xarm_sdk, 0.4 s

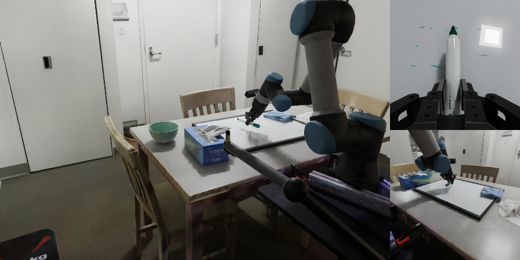R 596 27 66, 46 8 -89, 18 -98 0, 17. Camera -557 976 596, 82 -44 -37, -47 -88 0
arm.set_servo_cartesian([596.5, 26.9, 65.6, 179.9, -27.7, 10.3])
arm.set_gripper_position(169)

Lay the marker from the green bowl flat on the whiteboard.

arm.set_servo_cartesian([596.5, 26.7, 44.8, 179.9, -27.7, 10.3])
arm.set_gripper_position(4)
